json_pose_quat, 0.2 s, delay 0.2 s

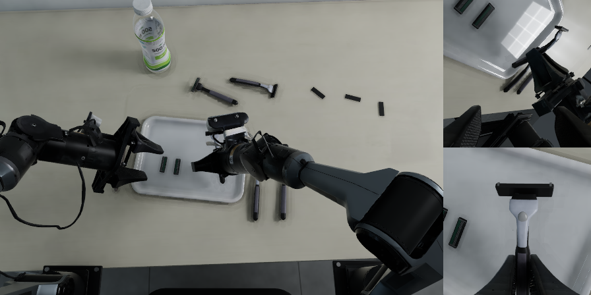R 273 -9 56, 30 34 -89, 26 -93 -26, 12. L 235 131 158, 5 -73 -68, 59 -53 61, 64. Camera -6 -13 863, 36 0 -93, -2 -100 -1
{"right": {"position": [0.273, -0.009, 0.056], "rotation": [0.156, -0.967, -0.108, -0.172], "gripper": 0.012}, "left": {"position": [0.235, 0.131, 0.158], "rotation": [0.388, 0.868, 0.293, -0.103], "gripper": 0.064}}

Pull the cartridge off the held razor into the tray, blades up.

{"right": {"position": [0.279, 0.014, 0.085], "rotation": [0.144, -0.797, -0.386, -0.441], "gripper": 0.000}, "left": {"position": [0.247, 0.123, 0.160], "rotation": [0.382, 0.870, 0.296, -0.098]}}
